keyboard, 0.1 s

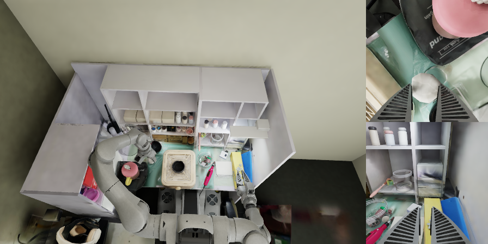R 374 1307 446, -1 36 93, 100 1 1, 21. L -226 1389 575, 6 99 8, -81 0 59, 51. Camera 1482, 0 84 54, 100 0 0

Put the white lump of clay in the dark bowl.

L> d3 f1 w24 q3 x40
